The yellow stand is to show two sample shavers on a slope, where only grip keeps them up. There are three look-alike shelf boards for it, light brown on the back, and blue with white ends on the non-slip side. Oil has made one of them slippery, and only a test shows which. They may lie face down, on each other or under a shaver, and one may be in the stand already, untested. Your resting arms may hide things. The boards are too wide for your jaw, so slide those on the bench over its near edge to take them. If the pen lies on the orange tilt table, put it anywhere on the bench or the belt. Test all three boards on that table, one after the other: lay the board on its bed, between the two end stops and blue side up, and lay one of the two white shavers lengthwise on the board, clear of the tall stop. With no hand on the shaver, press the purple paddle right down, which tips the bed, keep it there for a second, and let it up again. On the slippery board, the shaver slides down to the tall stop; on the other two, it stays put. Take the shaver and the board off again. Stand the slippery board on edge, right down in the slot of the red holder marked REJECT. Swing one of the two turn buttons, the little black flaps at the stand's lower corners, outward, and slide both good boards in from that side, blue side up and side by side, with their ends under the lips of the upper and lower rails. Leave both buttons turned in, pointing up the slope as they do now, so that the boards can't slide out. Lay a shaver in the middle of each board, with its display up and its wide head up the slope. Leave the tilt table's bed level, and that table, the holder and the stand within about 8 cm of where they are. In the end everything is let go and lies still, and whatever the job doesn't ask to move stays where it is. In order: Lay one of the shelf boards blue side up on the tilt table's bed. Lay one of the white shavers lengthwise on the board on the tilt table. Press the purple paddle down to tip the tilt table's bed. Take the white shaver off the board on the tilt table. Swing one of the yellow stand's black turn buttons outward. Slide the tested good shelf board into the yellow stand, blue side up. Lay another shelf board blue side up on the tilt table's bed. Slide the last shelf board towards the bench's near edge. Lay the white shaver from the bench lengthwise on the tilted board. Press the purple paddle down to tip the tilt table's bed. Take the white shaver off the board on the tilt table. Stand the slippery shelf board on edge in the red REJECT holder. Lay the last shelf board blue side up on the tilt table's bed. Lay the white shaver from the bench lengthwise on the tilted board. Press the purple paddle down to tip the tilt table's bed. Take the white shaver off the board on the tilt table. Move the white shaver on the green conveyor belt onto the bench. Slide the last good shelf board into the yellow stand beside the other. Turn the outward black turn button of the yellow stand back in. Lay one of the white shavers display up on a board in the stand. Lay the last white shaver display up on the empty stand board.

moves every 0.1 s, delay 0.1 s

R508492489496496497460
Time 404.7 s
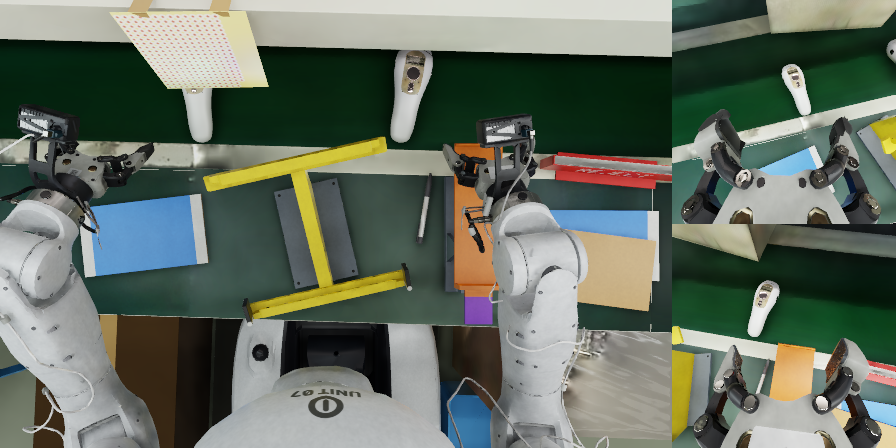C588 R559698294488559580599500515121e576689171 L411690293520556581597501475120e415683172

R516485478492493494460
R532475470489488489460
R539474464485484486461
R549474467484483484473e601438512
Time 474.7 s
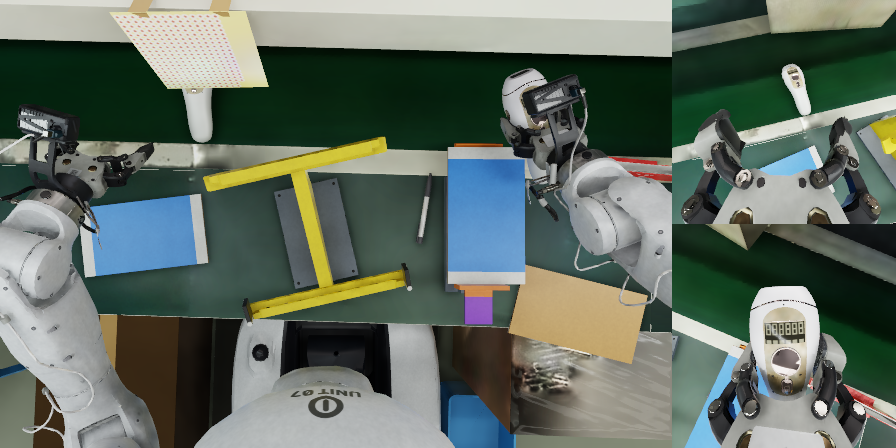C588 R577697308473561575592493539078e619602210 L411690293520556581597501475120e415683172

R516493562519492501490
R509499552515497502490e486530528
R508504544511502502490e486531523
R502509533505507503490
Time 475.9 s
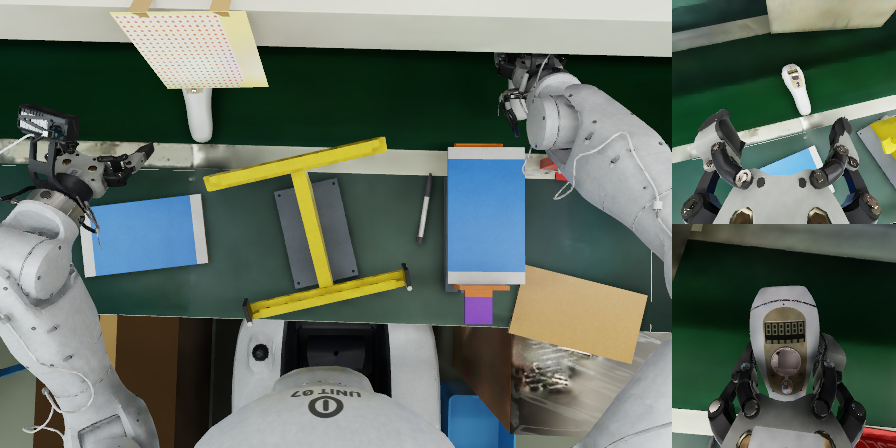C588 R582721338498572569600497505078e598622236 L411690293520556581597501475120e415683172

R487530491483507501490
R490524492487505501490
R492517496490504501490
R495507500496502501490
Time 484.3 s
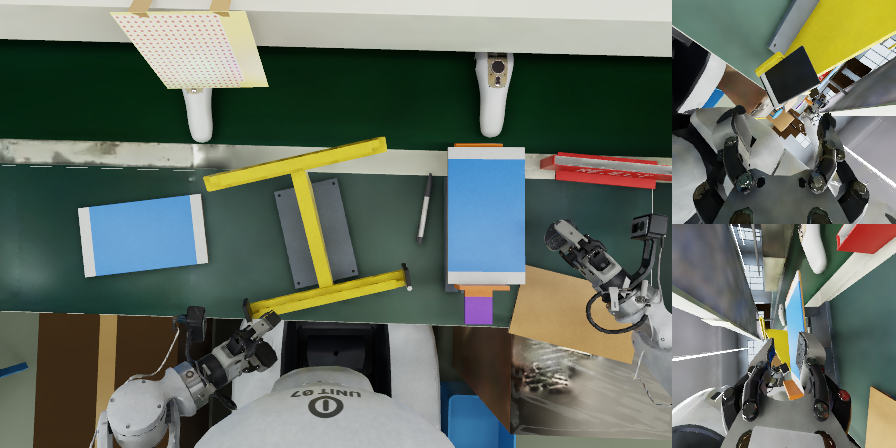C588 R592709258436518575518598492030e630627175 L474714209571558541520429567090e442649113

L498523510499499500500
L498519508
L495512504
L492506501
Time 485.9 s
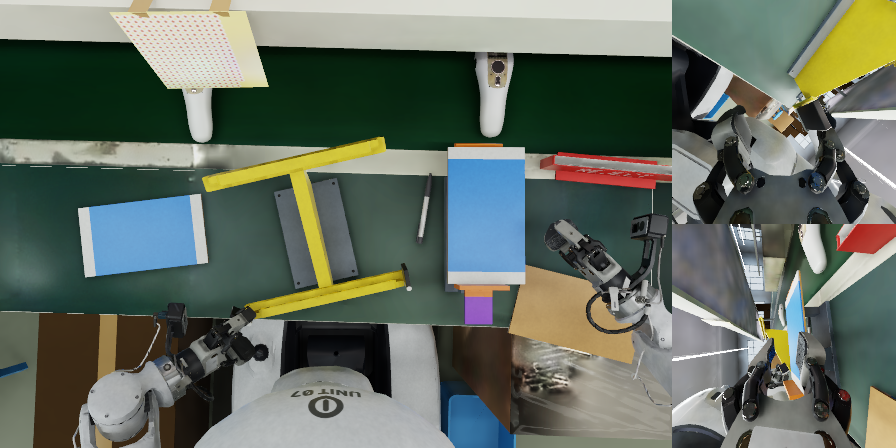C588 R592709258436518575518598492030e630627175 L462723209571557541518428567090e436654116

L488504491e487495497
L488504491
L492503494
L496503496
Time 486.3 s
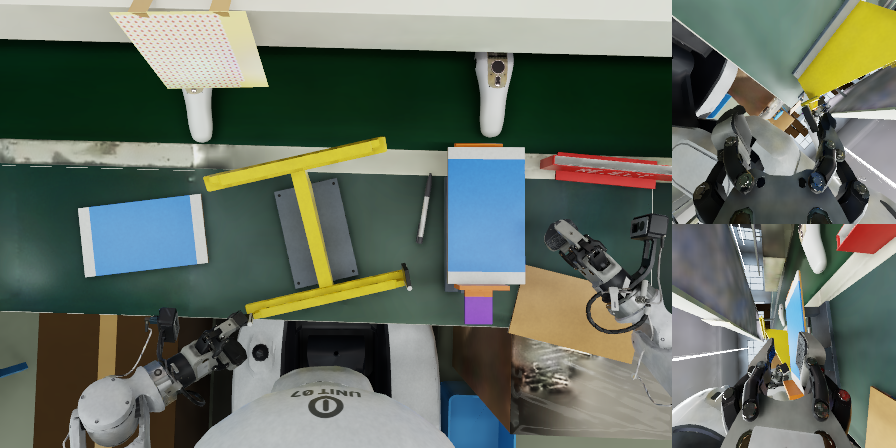C588 R592709258436518575518598492030e630627175 L458724207570558542519429567090e433652115

L498502497
L499501497
L499501498
L499501498
L499501498
L499501498
L499501498
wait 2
Re499505489
Re497513476
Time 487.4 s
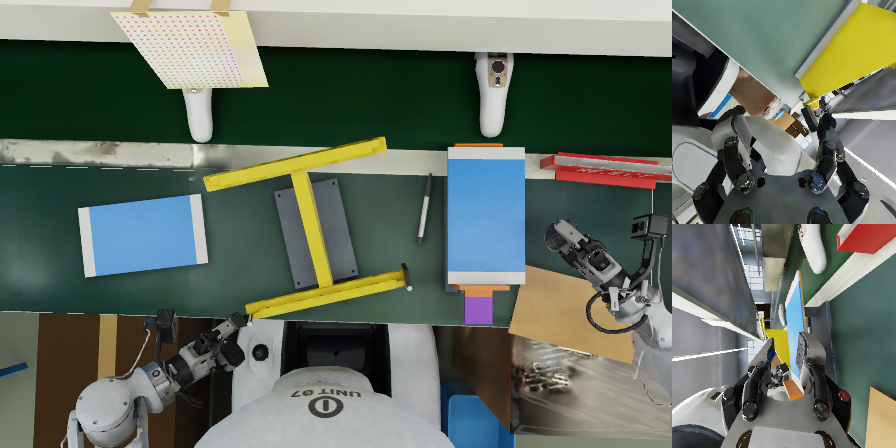C588 R592709258436518574518598492030e630627174 L457724206570558541519429568090e433652115

R500498502e495520468
R500498502e493523469
R497504497e490525468
R495509494e487530466
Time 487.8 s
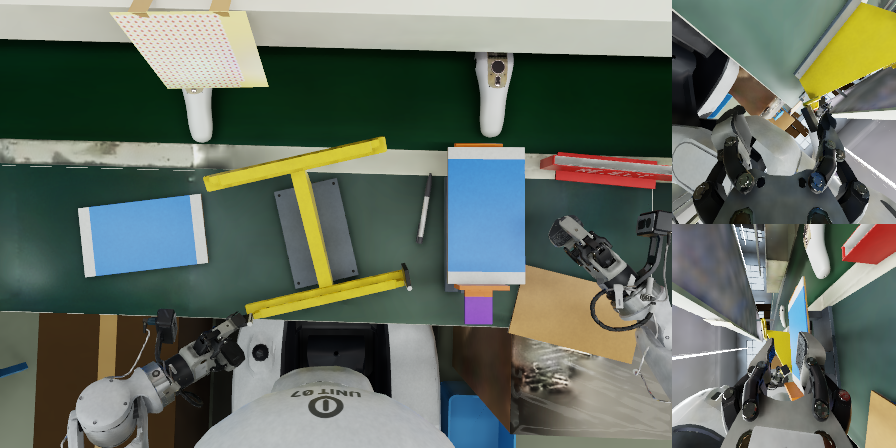C588 R593707259436517575519598494030e628632165 L457724206570558541519429568090e433652115

R495506496e484534467
R496503499e481535469
R497502500e478536470
R498501500e476537473
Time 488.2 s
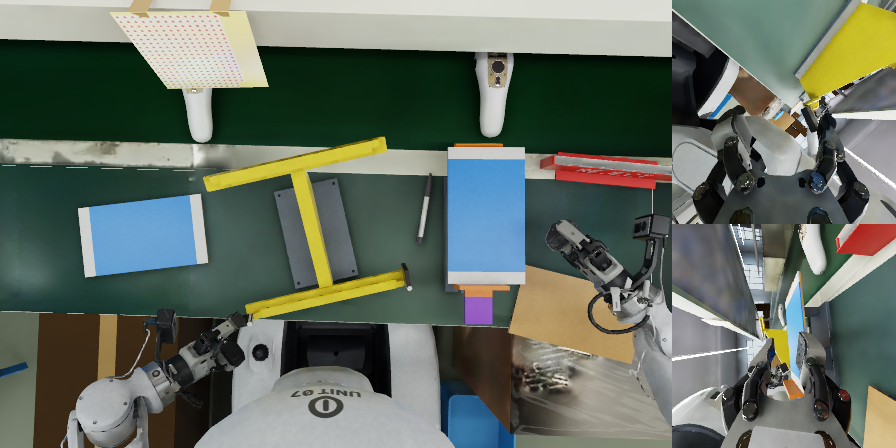C588 R592709258436518575518598492030e624641155 L457724206570558541519429568090e433652115

R498501500e473538475
Re471539479
Re469539482
Re468539486
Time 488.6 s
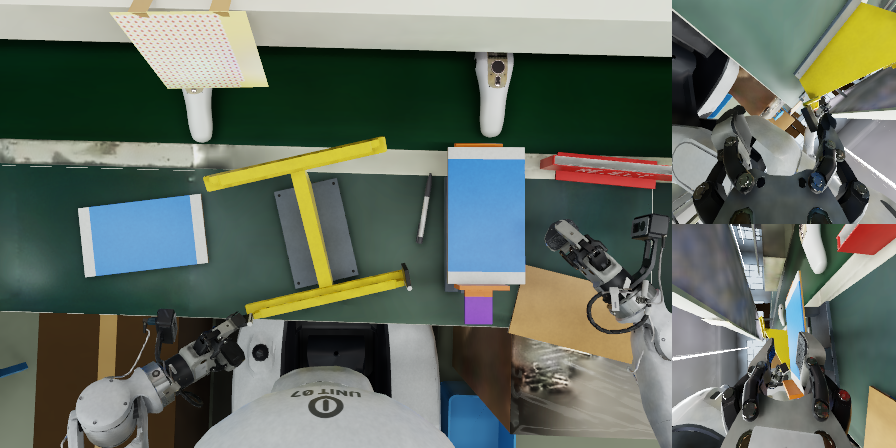C588 R592709258436518575518598493030e616652148 L457724206570558541519429568090e433652115

Re466539489
Re471532493
hold
R499502499
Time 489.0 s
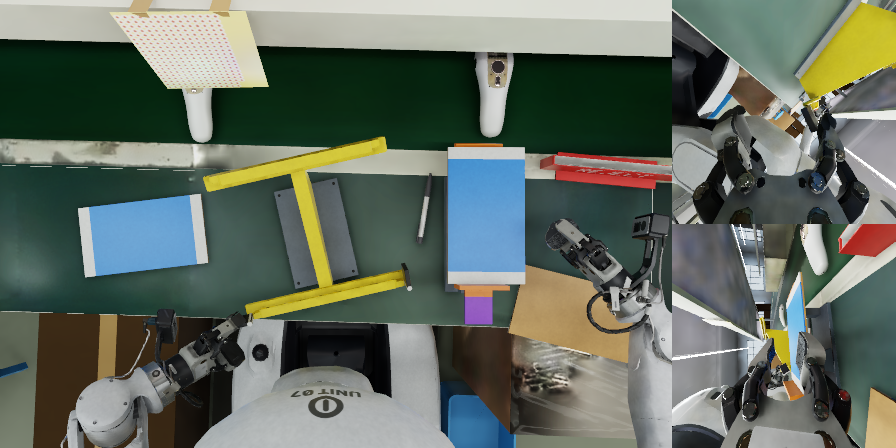C588 R592709258436517575518598493030e609661145 L457724206570558541519429568090e433652115

R499503498
R499502499
hold
hold
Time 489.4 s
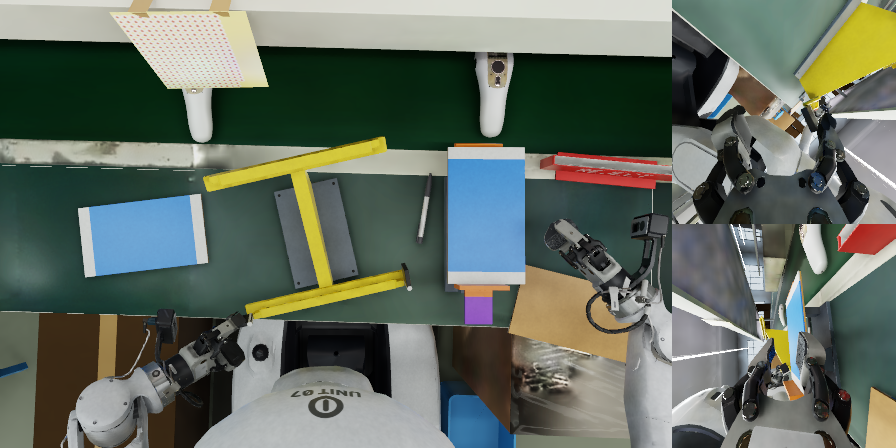C588 R592709258436517575518598492030e606663145 L457724206570558541519429568090e433652115

hold
hold
hold
hold
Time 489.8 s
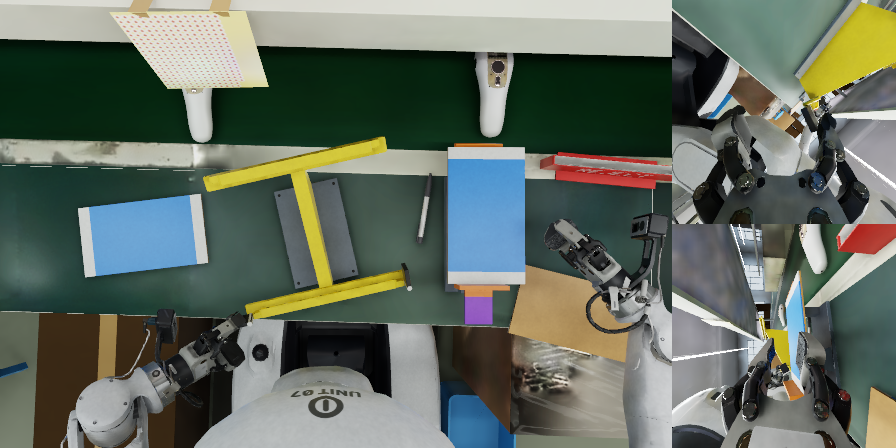C588 R592709258436518575518598492030e605664145 L457724206570558541519429568090e433652115

R500509494501501504500 L499498502
R500517489503501508500 L498496504
R495525486503502510500 L499486500
R492525487504502511500 L502476496
R490520490503501509500 L503476493e498481490
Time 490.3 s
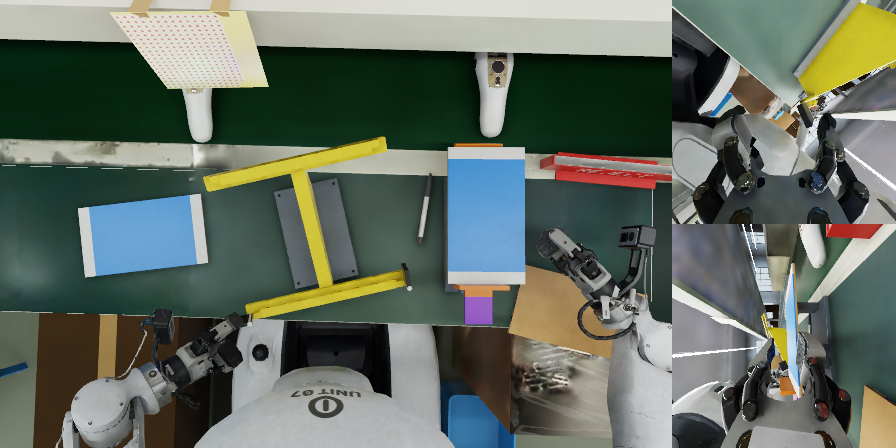C588 R591715254436507576507600497030e602669146 L456721206570559541519430568090e433651114

R491516494502501506500 L503479493e496482491
R494507497501500503500 L501488496
R498503499 L501495500
L500498501
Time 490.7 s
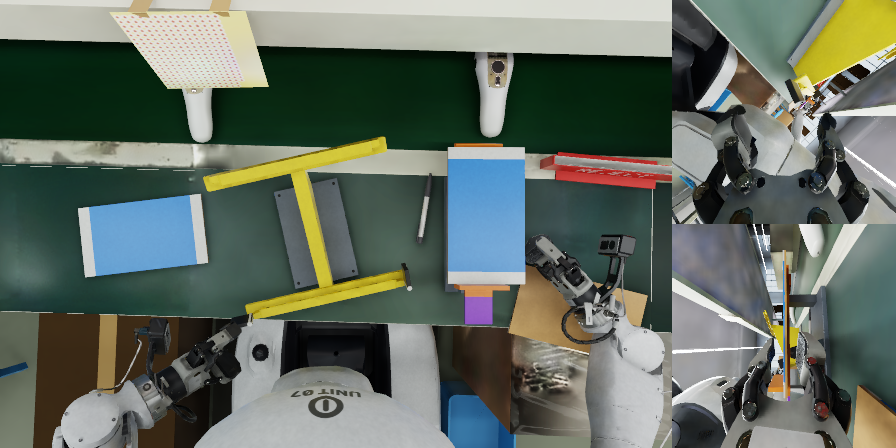C588 R588720251436500577500600499030e598673148 L457715203570558541519430568090e432645111

L501498501
L501498502
L501498502
L501499502
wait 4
R492500508
R485500516
R480498522
R479498523
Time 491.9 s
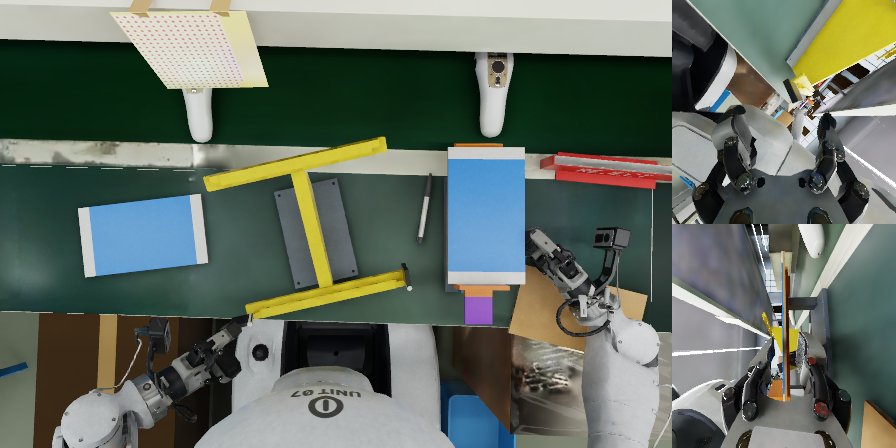C588 R584721256436501577500600499030e598674149 L457714204570558541519429568090e432645111

R481498520
R484498516
R491498509501501501469
R496498503501501501469
